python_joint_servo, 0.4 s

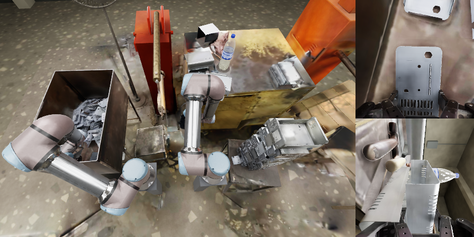R joints 83 -27 114 -267 -126 90, 606 -312 74, 72 -69 -1, 1 0 100, 50. L joints 148 -37 103 -152 -86 221, 172 779 -204, -12 -3 -99, 31 -95 -1, 74. Camera -181 8 1013, 50 -3 -87, -7 -100 0
right.servo_j([1.442, -0.477, 1.991, -4.655, -2.200, 1.579])
right.gripper.move(0.050)
left.servo_j([2.580, -0.639, 1.804, -2.649, -1.498, 3.851])
left.gripper.move(0.074)

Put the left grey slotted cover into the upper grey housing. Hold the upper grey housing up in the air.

right.servo_j([1.442, -0.561, 2.030, -4.609, -2.200, 1.579])
right.gripper.move(0.010)
left.servo_j([2.559, -0.782, 1.852, -2.551, -1.499, 3.829])
left.gripper.move(0.034)
